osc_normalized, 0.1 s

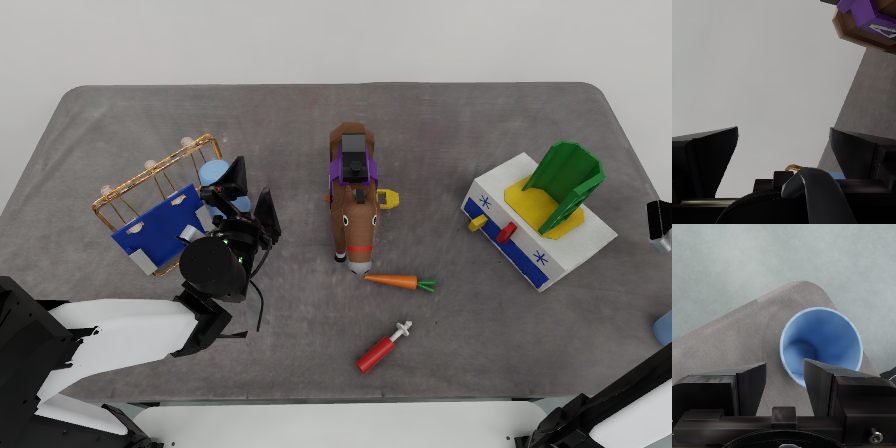R 229 -587 135, -34 -36 -87, -85 51 12, 32. L 379 135 204, 99 -11 6, 3 -31 -95, 82. Camera -5 8 695, 52 -1 -85, -1 -100 0

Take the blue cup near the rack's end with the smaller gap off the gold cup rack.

[0.000, 0.000, 0.000, 0.000, 0.000, 0.000, 0.28, 0.021, 0.029, -0.044, -0.244, -0.008, 0.112, -0.84]
